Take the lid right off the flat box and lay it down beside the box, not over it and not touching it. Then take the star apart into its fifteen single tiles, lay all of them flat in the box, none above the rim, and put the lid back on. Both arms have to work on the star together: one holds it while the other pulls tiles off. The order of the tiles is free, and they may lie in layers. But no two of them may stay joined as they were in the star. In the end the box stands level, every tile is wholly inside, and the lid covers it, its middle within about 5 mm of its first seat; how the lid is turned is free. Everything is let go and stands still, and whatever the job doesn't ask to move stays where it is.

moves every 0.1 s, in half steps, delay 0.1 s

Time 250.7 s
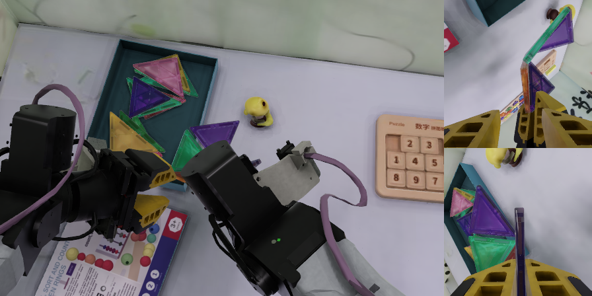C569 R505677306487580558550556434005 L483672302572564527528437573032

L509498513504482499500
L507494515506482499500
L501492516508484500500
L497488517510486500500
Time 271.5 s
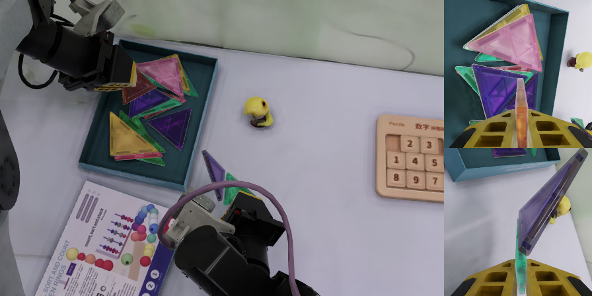C569 R507686303497556583546427551005 L466688348567574498574433490005

R507486503507504503496 L509512474484500491496
R506496499 L509512474484500491496
R504504497 L510510476486500491496
R502504498 L508508478488500492496
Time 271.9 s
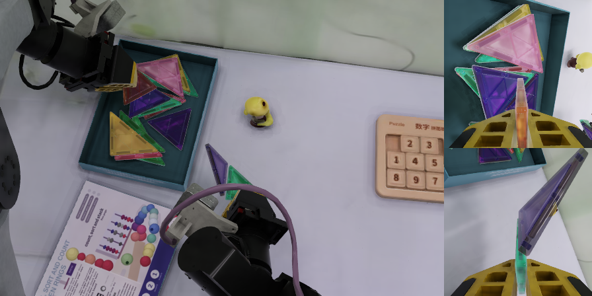C569 R507684304498552585548426547005 L467689348568573497573432491005

L506506480489500494496
L504502487493500495496
L500502492
L499500494
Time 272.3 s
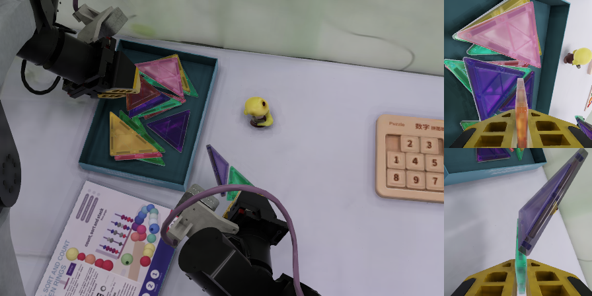C569 R508684304498552585548426547005 L468689346570571494571429494005

hold
hold
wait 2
L495502505
L491502508
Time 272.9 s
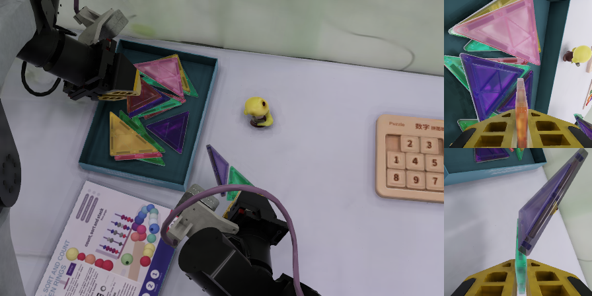C569 R508684304498552585548426547005 L468690345571570493570429495005

L493502507500500502514
L493500507502500502512
L494496509502500502509
L494494511
